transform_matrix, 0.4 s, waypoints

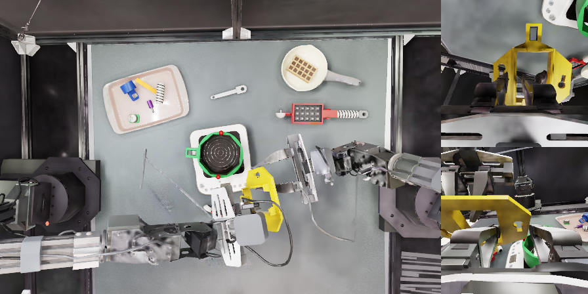R 63 -49 157, -23 97 2, 96 23 -15, 40. L -13 -49 188, 3 -73 -69, 96 21 -17, 18. Camera 149 -1 773, -3 6 -100, 0 -100 -6
right matrix: 0.154 0.962 -0.227 0.063 0.016 0.228 0.974 -0.049 0.988 -0.153 0.019 0.157; gripper: 0.040
left matrix: -0.269 0.963 0.035 -0.013 0.656 0.210 -0.725 -0.049 -0.705 -0.172 -0.688 0.188; gripper: 0.018

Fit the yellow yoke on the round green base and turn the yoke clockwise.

right matrix: 0.152 0.961 -0.230 0.063 0.015 0.230 0.973 -0.050 0.988 -0.152 0.020 0.158; gripper: 0.000
left matrix: -0.260 0.965 0.034 -0.013 0.665 0.204 -0.718 -0.050 -0.700 -0.164 -0.695 0.181; gripper: 0.000
